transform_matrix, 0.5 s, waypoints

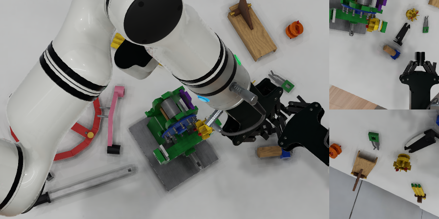R 367 -145 143, 76 49 -42, -63 73 -28, 4. L 305 -85 298, -18 -47 -86, 66 -71 25, 14. Camera 165 64 935, 27 -3 -96, -11 -99 0
right matrix: -0.169 -0.627 0.761 0.367 -0.479 0.726 0.492 -0.145 -0.861 -0.281 -0.423 0.143; gripper: 0.004
left matrix: 0.732 0.658 -0.178 0.305 0.524 -0.711 -0.470 -0.085 -0.436 0.250 -0.865 0.298; gripper: 0.014

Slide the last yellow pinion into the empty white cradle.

right matrix: -0.397 -0.594 0.700 0.384 -0.300 0.805 0.512 -0.174 -0.868 -0.007 -0.497 0.068
left matrix: 0.732 0.658 -0.179 0.305 0.524 -0.710 -0.470 -0.085 -0.436 0.250 -0.864 0.298; gripper: 0.013
